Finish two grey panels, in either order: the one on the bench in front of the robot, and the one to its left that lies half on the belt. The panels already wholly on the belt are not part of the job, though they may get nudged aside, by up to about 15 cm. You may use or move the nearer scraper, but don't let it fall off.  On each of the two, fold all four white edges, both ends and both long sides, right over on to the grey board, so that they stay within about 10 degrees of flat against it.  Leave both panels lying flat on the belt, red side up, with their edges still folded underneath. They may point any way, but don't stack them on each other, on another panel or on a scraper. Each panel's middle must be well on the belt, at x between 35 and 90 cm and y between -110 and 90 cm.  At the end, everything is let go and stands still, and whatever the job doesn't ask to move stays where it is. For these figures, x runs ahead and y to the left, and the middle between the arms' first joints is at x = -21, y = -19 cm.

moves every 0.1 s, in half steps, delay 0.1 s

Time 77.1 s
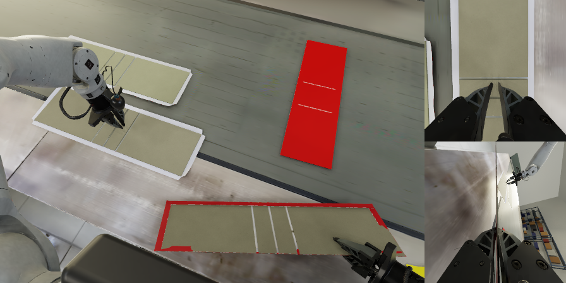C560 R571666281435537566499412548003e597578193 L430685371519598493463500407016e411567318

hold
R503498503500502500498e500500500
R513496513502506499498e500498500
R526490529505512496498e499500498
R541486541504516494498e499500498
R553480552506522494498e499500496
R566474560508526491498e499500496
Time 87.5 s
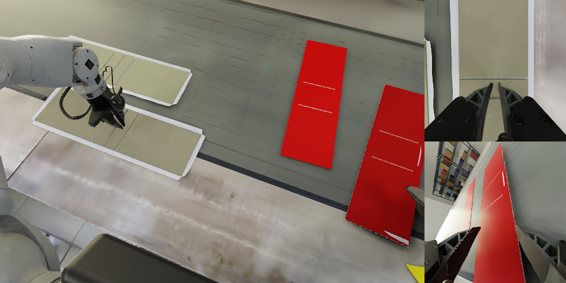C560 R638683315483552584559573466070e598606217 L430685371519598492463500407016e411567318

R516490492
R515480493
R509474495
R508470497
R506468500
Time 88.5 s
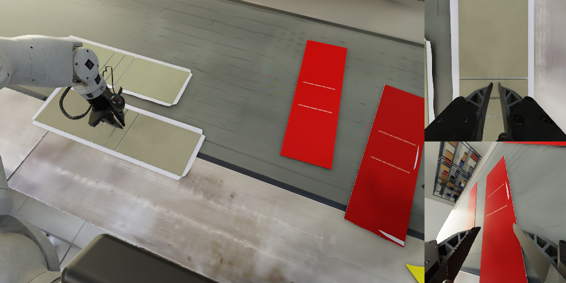C560 R643674313484552584559573466070e599602214 L430685371519598492463500407016e411567318

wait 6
R496502506e501502502
R480510530499498498500e500506513
R453518562501496497500e497512528
R422524595504492499500e495516544
R397526616503490497500e492518558
R374524636503490497500e487518570
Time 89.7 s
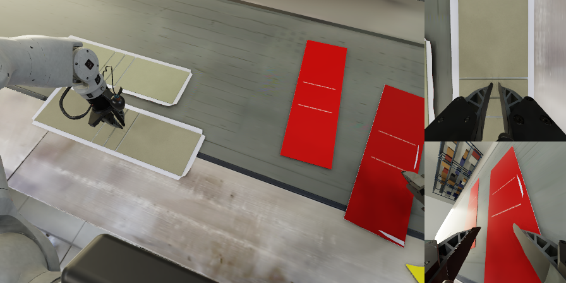C560 R633678327483552584562572468070e598604220 L430685371519598492463500407016e411567318

R346518647503488497500e482518580
R322512651501488496500e476514588
R302504645501488496500e470508594
R281494633498488494500e463500599
R269492612496490493500e455494601
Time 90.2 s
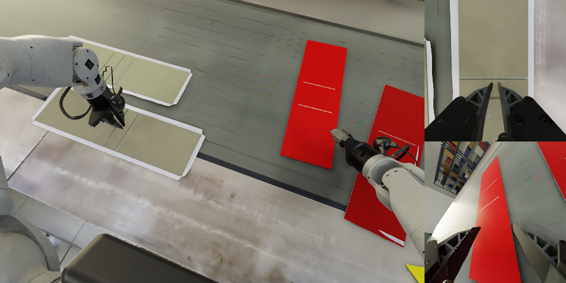C560 R591682364479553582567569473070e592607241 L430685371519598492463500407016e411567318

R262484589494490494500e447486600
R262488557491490490500e440480598
R271488527487490487500e433472591
R286496495484490484500e429468585
R308500468483492480500e426464575
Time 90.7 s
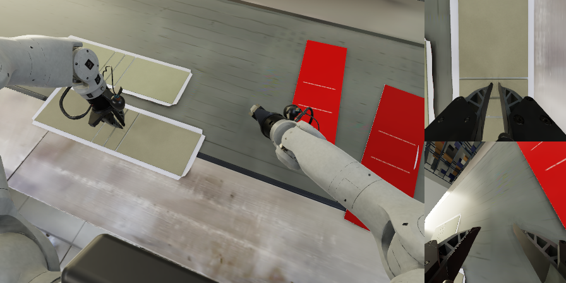C560 R534679380479562576575560471070e578603265 L430685371519598492463500407016e411567318

R334508445482494478500e425462567
R364512431482494477500e428462555
R393516424484494476500e431464546
R420514423486496475500e436466536
R446516427488498477500e444470529
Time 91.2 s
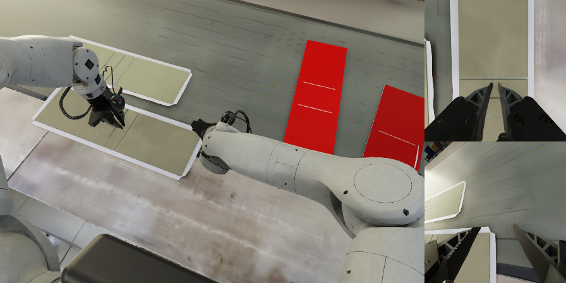C560 R500682367489575565585541466070e561594280 L430685371519598492463500407016e411567318

R465512440489498480500e454476519
R482510453492500484500e466482513
R491504473497500491500e479490507
R496504489e492496503
R501502497
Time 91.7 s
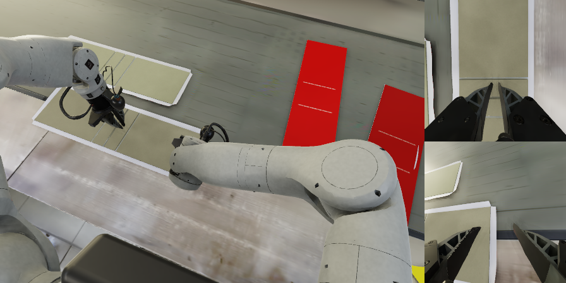C560 R492684353501581558590524464070e551589285 L430685371519598492463500407016e411567318

hold
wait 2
R500506500500500500460 L500504500500500500484
R500510500500500500460 L500510500500500500484
R500512500500502500460 L502512499500500500495
R500512500500502500463 L502510499
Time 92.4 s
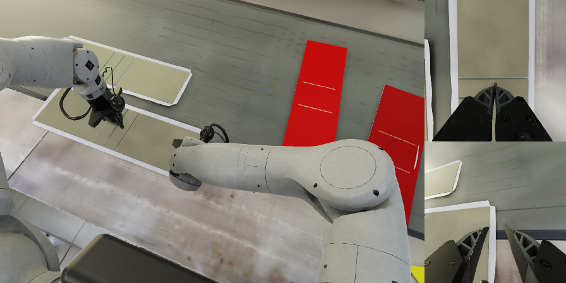C560 R492685352502581558590524464032e551589285 L429686371519598492463500407000e412568318

R500512500500500500475 L502508499
R500512500500500500492 L502508499
R500510500 L503506501
R500510500 L503506501
R500510500 L503506501
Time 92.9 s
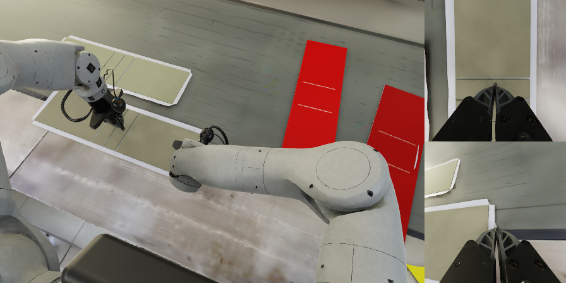C560 R492687352502581558590524464000e550591285 L429688371519598492463500407000e412569318

R499510498 L504506499
R500508500 L504506501
R500508500 L502506499
R500508500 L502506499
R500508500 L503506501
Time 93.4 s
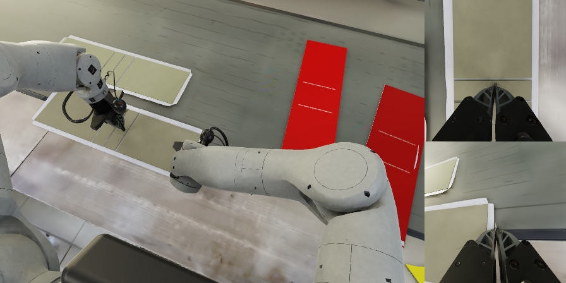C560 R492689352502581558590524464000e550592285 L429689371519598492463500407000e412570319

R500508500 L503506501
R500508500 L503504501
R500508500 L502504499
R500508500 L503506501
R500508500 L503504501
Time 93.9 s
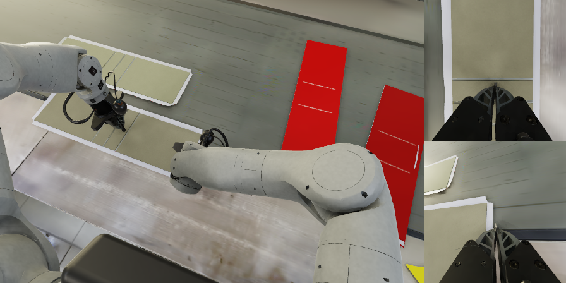C560 R492690352502581558590524464000e549592285 L429690371519598492463500407000e413571319

R500506500 L501504497
R499506498 L501504496
R499506498 L501504496
R501506497 L501504496
R501506497 L501504496
R501506496 L501504496
R501506496 L501504496
R501506496 L501504496
R501506496 L501504496
R501504496 L501504496
R501506496 L501504496
R501506496 L501504496
R501506496 L501504496
R499502496 L501502496
R495500497 L501502496
R496500499 L501502496
R494500500
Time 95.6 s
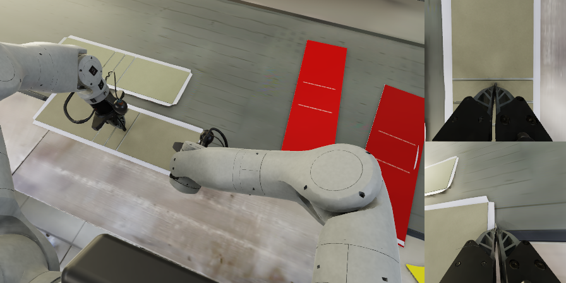C560 R492690353502581559590524464000e549593285 L430690372519598493463501407000e413571319

R492500501
R490500501
R489496499
R489494499
R489490499
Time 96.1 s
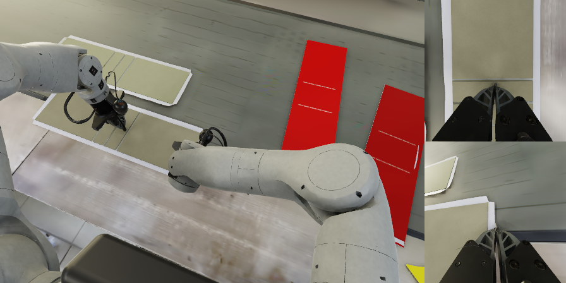C560 R491690353503581558590523463000e548593285 L430690372519598493463501407000e413571319

R487488500
R486486502
R485486505
R483486506
R479486507
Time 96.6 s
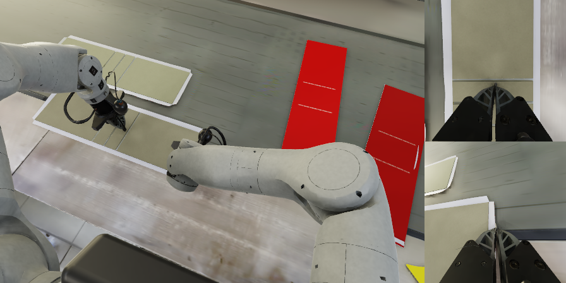C560 R491689353503582558590523462000e548592285 L430690372519598493463501407000e413571319

R477486508
R475488508
R485486505496498489500
R501484504490500476500
R499476509491498472500
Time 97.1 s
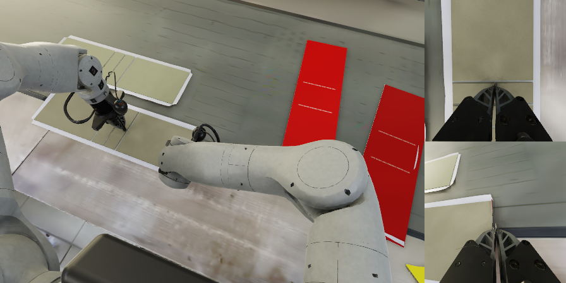C560 R488688353507583555591517463000e543592286 L430690371519598493463501407000e413571319

R499476511490500470500
R495482510496500480500
R494486513e494514500
R501494508502500499532e510520499
R496502499499502503532
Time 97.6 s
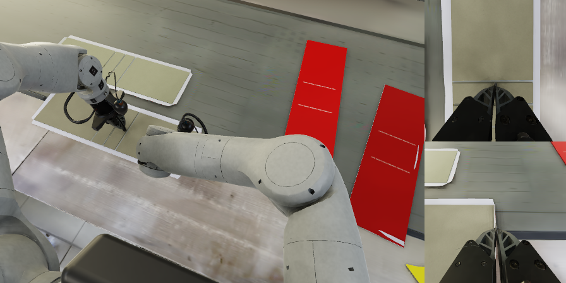C560 R487685354521584551593499463005e533591288 L430690371519598493463501407000e413571319

R498508501501500502523
R499514503501500502505
R501520502
R499520504
R499510503502500499469e499520496
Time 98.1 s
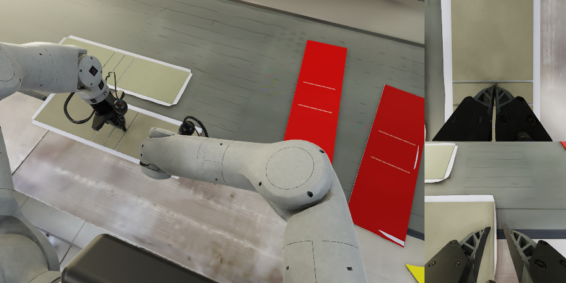C560 R487688354520584550593500463032e534594287 L430690371519598493463501407000e413571319

R499500503502500499468e503514497
R498498501498500501482
hold
hold
hold
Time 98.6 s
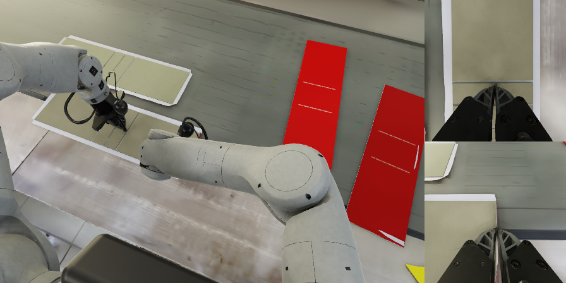C560 R487689354520584551593500463002e534596287 L430690371520598493463500407000e413571319

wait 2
L496492501
L496484501
L497482503
R500496500 L503478508
R500494500 L500480506
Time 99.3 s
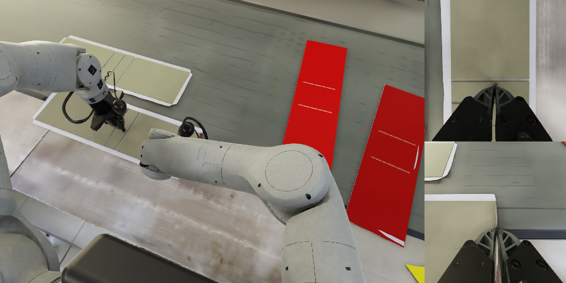C560 R487689354520584550593499463002e534596287 L430689370519598492463499407000e412570319

R498492501e508512497 L501478508
R496492501e509514497 L501480508
R494498496 L501480508
R495496497 L501482508
R496496499 L501484508
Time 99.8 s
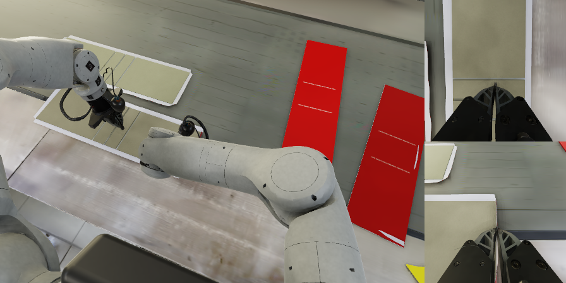C560 R487688354521584550593499463002e535598287 L430686370519598492463499407000e411568318

R496496499 L501486508
R496494501 L500486506
R496494501 L500486506
R498494501 L501486508
R498494501e506508498 L501488508
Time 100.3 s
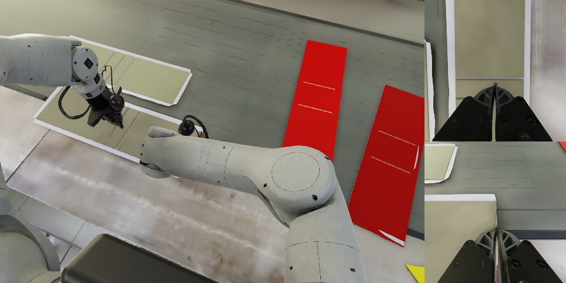C560 R487687354521584550593499463002e535598286 L430684370519598492463499407000e411566317

R496494501e506510498 L503488508
R495500497 L502488506
R495498497 L500488506
R497498499 L500488506
R496498499 L501488508
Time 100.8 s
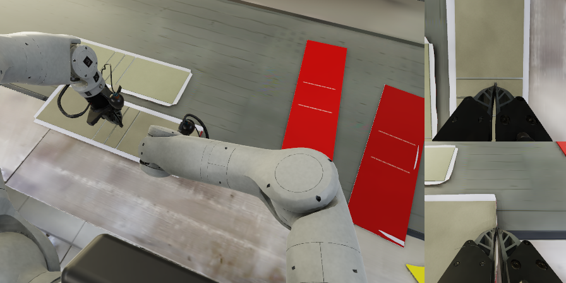C560 R487686355521584550593499463002e536599286 L430682370519598492463499407000e411565317

R496496499 L501488508
R496496499 L501488508
R498496501 L501486508
R499496503 L500488506
L500492506
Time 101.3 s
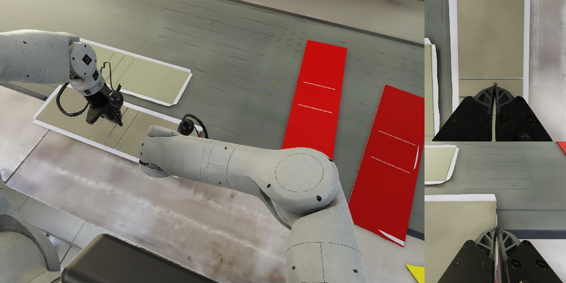C560 R487686354520584550593500463002e536598286 L430681370519598492463499407000e410564316

L500494506
L500494506
L500494506
L500494506
L500496506
L499498504
L501498502
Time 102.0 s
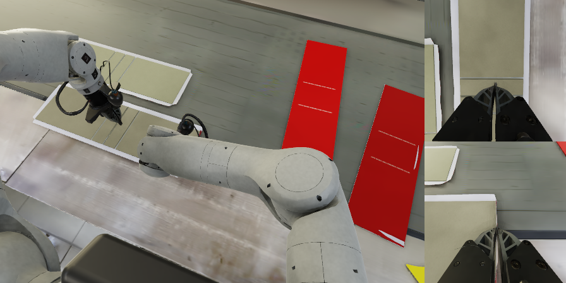C560 R487686354520584550593500463002e536598286 L430680371519598492463500407000e410564316

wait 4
R513500500502498499499e513498500
R542500501503492497499e541490497
R579504497504484494499e577480490
R604506485503478495499e605470480
R612506463499476496499e618464468
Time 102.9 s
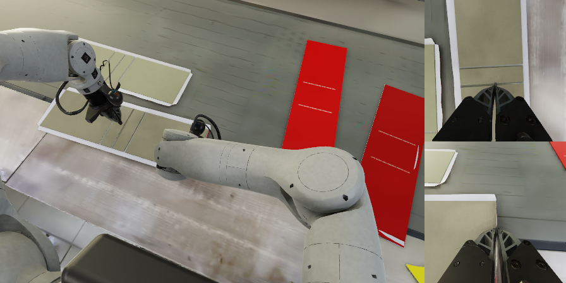C560 R497686355518582554596499471002e547595284 L430680371519598492463500407000e410564316

R604502445497476499499e616462455
R581500433495478504499e603464449
R557498435495482504499e581470452
R531498454497490503499e549480469
R509500476e519492487
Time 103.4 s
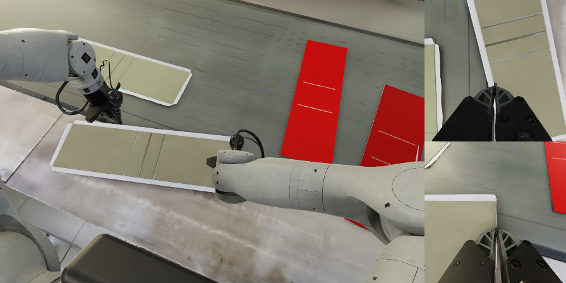C560 R518686344508583555599499488002e571588275 L430680371519598492463500407000e410564316

R502500493
hold
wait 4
R499514498
R499526498
R501526496
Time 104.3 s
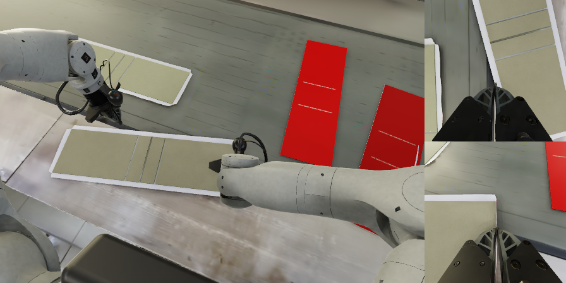C560 R519687341506583555599500490002e573587274 L430680371519598492463500407000e410564316

R499514498498500501515
R500504500500500500515
R500502500500500500511
hold
R499504498
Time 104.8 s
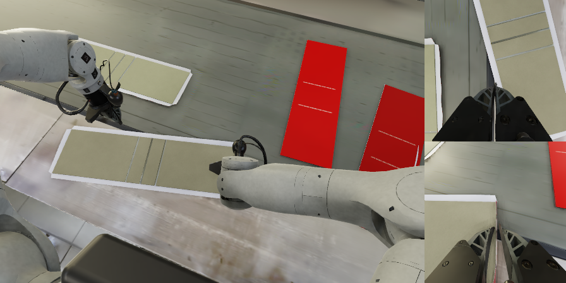C560 R519689341506584555599500490015e572589274 L430680371519598492463500407000e410564316

hold
hold
R496496499
R492492501
R488492502
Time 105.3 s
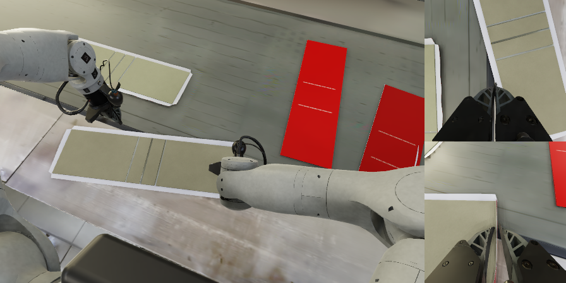C560 R519689340506584554599500490016e572589274 L430680371519598492463500407000e410564316

R484492503
R484496503
R487500504
R491508503
R492512503
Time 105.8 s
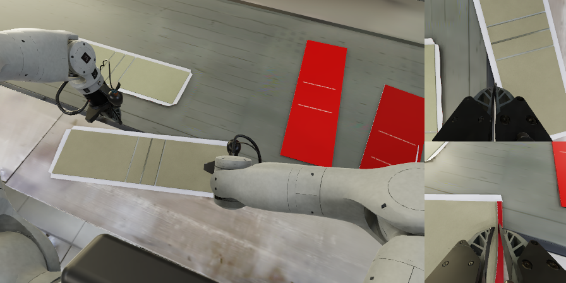C560 R515688341505584554600500490016e570589275 L430680371519598492463500407000e410564316

R496508501
R500504500
R500490500
R500478500
R501468502
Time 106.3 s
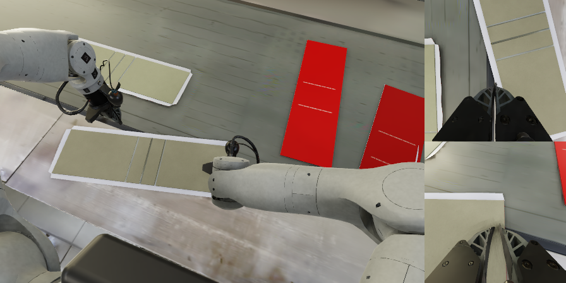C560 R514689341506584554599500490016e569590276 L430680371519598492463500407000e410564316

R501466502
R501466502
R499466503
R499466503
R501476502
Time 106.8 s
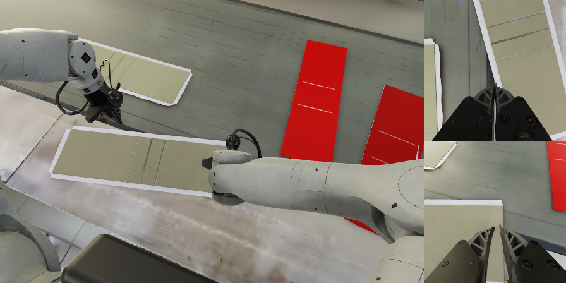C560 R514682341506584554599500490016e571586275 L430680371519598492463500407000e410564316

R501486502
R500494500
hold
hold
hold
hold
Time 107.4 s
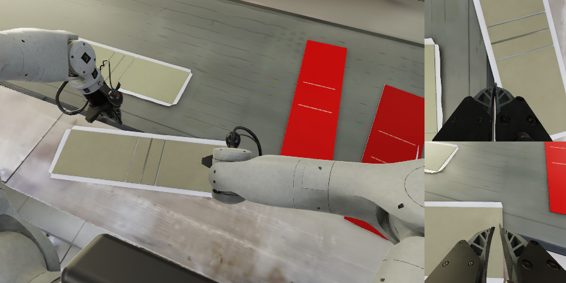C560 R514679341505584554599500490016e571584275 L430680371519598492463500407000e410564316

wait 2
R496498506502496499500e498500501
R481492519508488499500e495496504
R459486537517474501500e490492508
R441480545521460501500e486488509
R425476541525450500500e483486512
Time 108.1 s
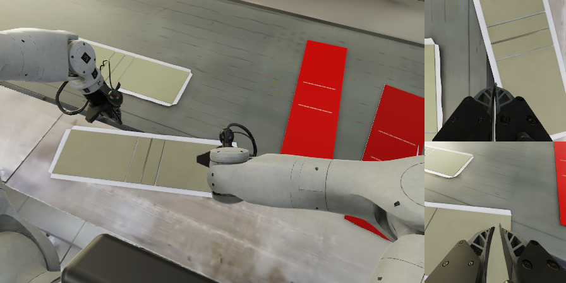C560 R508677346496579562600501504016e570583276 L430680371519598492463500407000e410564316

R409476532527440498500e479484513
R401482514523432494500e475482514
R405492491520426489500e473480515
R413506467518424484500e473480513
R430522447512424479500e473480513
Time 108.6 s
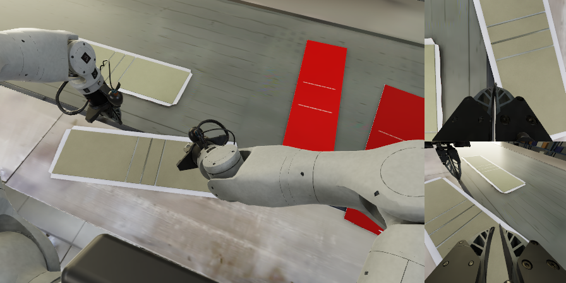C560 R482672349459566563579491561016e565579279 L430680371519598492463500407000e410564316

R452534436506426475500e474480511
R476540434504434473500e476482510
R496544438499444473500e477484508
R512544446498454473500e481488506
R517532463499466479500e487490504
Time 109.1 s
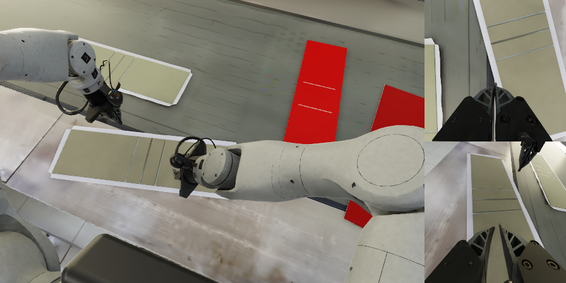C560 R472680333443574536530478593016e559575281 L430680371519598492463500407000e410564316

R513520477500480487500e491494503
R506508494501492496500e496498501
R504504499
hold
hold
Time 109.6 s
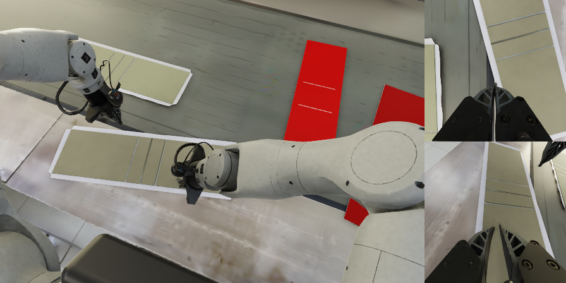C560 R475684327445579527512476596016e557573282 L430680371519598492463500407000e411564317

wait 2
L504502501498498501500e505502503
L515504501494492500500e518508511
L534508501487484498500e536514520
L552514500482480497500e552524525
L571520498480478496500e561532526
L590522491479480492500e565538525
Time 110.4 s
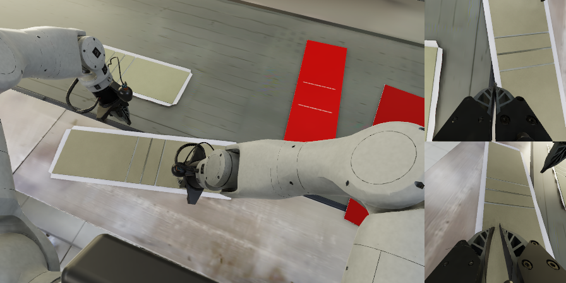C560 R475684327445579527512475596016e557573282 L438681371524596485475491404000e418567320

L599522488478482490500e566540522
L598520485480486490500e560540516
L582516486484490490500e548534512
L553512489489494493500e529524505
L519508494e513512502
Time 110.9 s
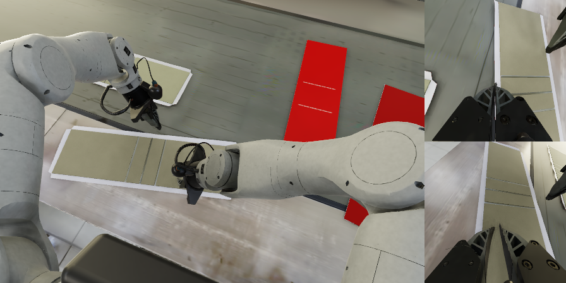C560 R475684327445579527512476596016e557573282 L461684369536590474487477404000e431576324

L503504497
hold
hold
hold
R499504503500500500485 L501506502
R499508503500500500484 L501510502
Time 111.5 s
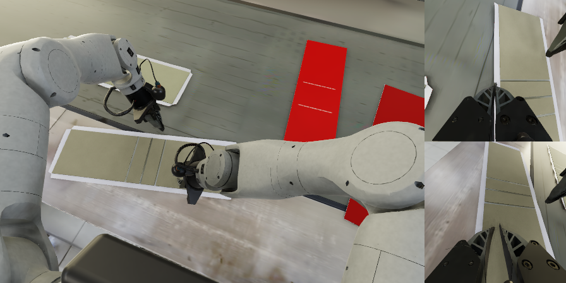C560 R475684327445579527512476596016e557573282 L462685368536589473488476404000e432577324

R500512500500500500495 L500514500
R499510498 L502512499
R500508500 L502510499
R498508501 L503508501
R498508501 L503508501
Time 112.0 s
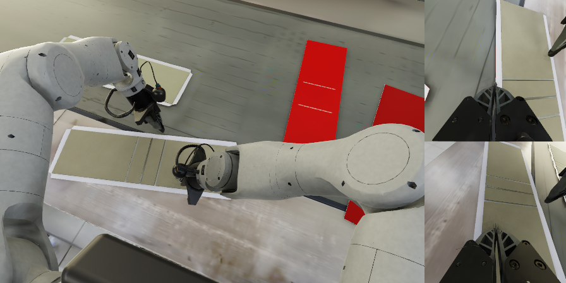C560 R475686328445579527512476596000e557575282 L462687368536589473488476404000e433579325

R498506501 L502508499
R500506500 L502506499
R500506500 L503506501
R498506501 L503506501
R498504501 L502506499
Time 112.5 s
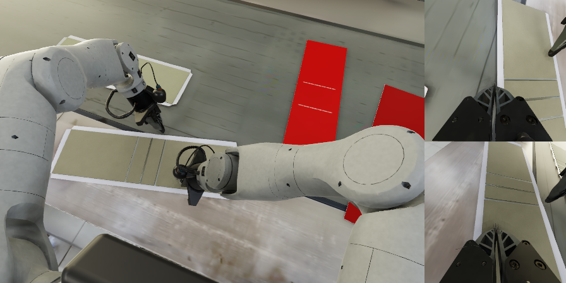C560 R475688328445579527512476596000e556576282 L462689369536589473488476404000e433581325

R498504501 L504506499
R500506500 L504506499
R500506500 L502506499
R498506501 L503504501
R498504501 L503504501
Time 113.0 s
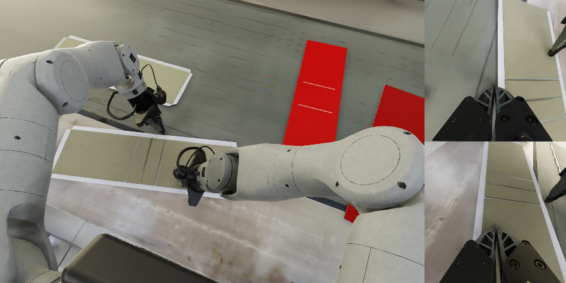C560 R475689328445579527512476596000e556577283 L462690369536589473488476404000e433583325

R497504499 L502506499
R499504498 L502504499
R499504498 L502504499
R501504497 L502504499
R501504497 L502504499
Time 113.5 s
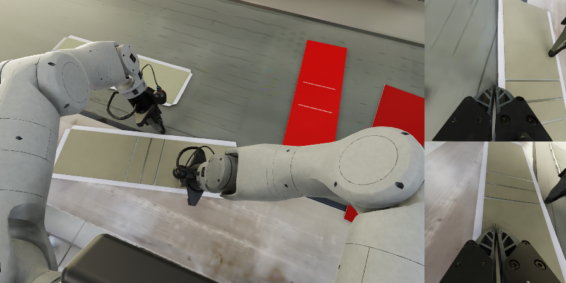C560 R475690328445579527512475596000e556578283 L462691369536589473488476404000e433583325

R501504497 L501504497
R501504497 L501504497
R501504497 L501504497
R501504497 L501504497
R501504497 L501504497
R501504497 L501504497
R501504497 L501504497
R501504497 L501504497
R501504497 L501504497
L501502496
R501502497 L500500494
L499500492
L496500495
L496500495
L496500495
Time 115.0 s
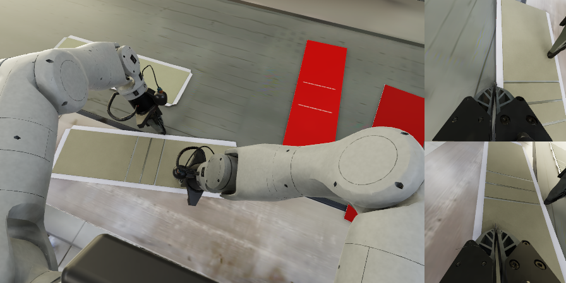C560 R475690328445579527512475596000e556578283 L463691368536589473488476404000e433582325

L496496495
L497494497
L496492495
L496492495
L496494493
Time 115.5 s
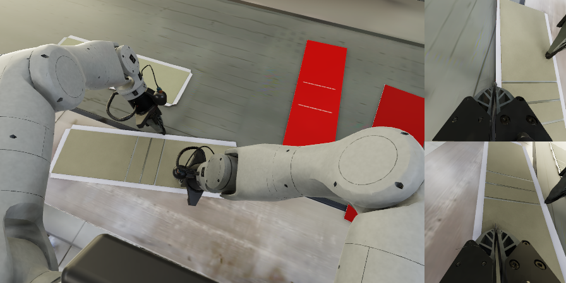C560 R475690328445579527512475596000e556578283 L463689367536589473488476404000e433580325

L496494493
L496494493
L496494493
L495496491
L494498489
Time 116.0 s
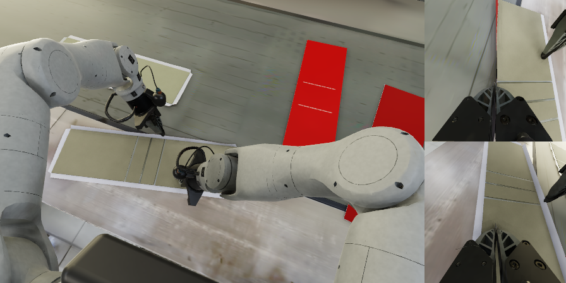C560 R475690328445579527512475596000e556578283 L462688365536589473488475404000e432577324

R499496492 L496502487
R499490485 L495504485
R498492475 L497504491
R496494476 L497502497
R495496472 L497502499
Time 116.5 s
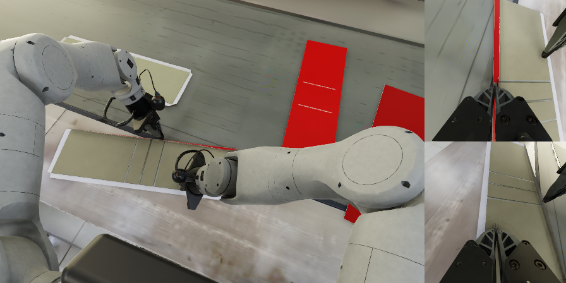C560 R474689325445579527512476596000e557577282 L462689362536589473488475404000e431575324

R497496472 L497502497
R497496472 L497502497
R497496472 L497502497
R497496472 L497504497
R499496484 L497502499
